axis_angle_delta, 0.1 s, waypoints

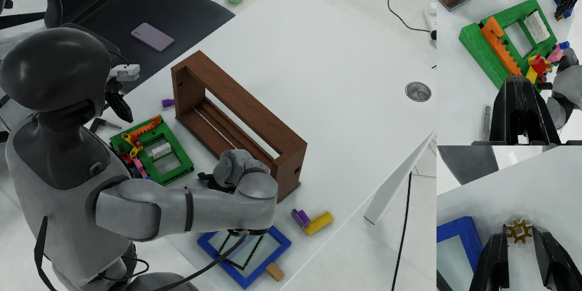R 161 -95 14, -46 20 -86, 38 92 0, 24. L 216 172 58, 1 -78 -62, -70 -44 55, 0. Camera -168 -475 1054, 40 38 -84, 69 -72 0

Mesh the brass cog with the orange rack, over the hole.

right gripper: 0.0
left position: -0.1 0.0 0.0; rotation: -0.86 -0.19 -0.47 0.8
